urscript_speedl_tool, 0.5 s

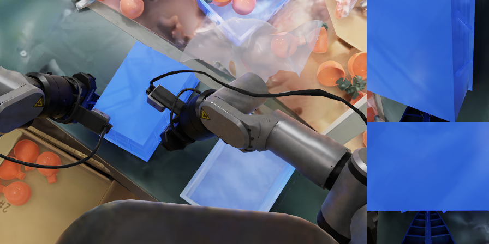R -44 908 254, -48 88 6, 55 24 80, 0. L -206 902 337, 37 89 26, -49 43 -76, 0. Camera 932, 0 95 30, 100 0 0

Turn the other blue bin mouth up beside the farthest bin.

speedl(in_tool([0.036, -0.043, -0.103, -0.18, -0.01, -0.04]), a=5) # right
rq_move(255) # right
speedl(in_tool([0.038, -0.040, -0.101, 0.12, 0.15, 0.06]), a=5) # left
rq_move(255) # left
